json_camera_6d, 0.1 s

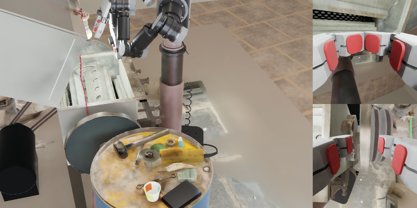R -406 -473 2618, -42 78 46, -25 -59 77, 62. L -233 -294 2367, -2 53 85, -28 -82 51, 0. Base. Head 24 60. Camera 1378, 0 -79 -61
{"right": {"position": [-0.406, -0.473, 2.618], "rotation": [-0.875, -0.206, -0.439, -0.248, -0.587, 0.771], "gripper": 0.062}, "left": {"position": [-0.233, -0.294, 2.367], "rotation": [-0.961, 0.223, -0.165, -0.276, -0.817, 0.506], "gripper": 0.000}, "base": [0.000, 0.000, 0.000], "head": [0.417, 1.047]}

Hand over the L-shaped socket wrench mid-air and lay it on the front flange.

{"right": {"position": [-0.417, -0.469, 2.615], "rotation": [-0.868, -0.209, -0.450, -0.258, -0.585, 0.769], "gripper": 0.065}, "left": {"position": [-0.233, -0.294, 2.367], "rotation": [-0.961, 0.223, -0.165, -0.277, -0.817, 0.507], "gripper": 0.000}, "base": [0.000, 0.000, 0.000], "head": [0.416, 1.047]}
